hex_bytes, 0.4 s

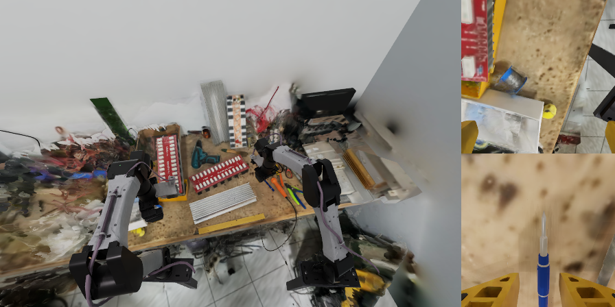R 163 843 513, -5 100 7, 84 1 54, 28. L -285 681 302, 1 100 5, 38 4 -93, 94. Camera 866, 0 78 62, 100 0 0

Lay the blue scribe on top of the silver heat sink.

7EF8068697F77E181FB268017FC7FA80080080000A
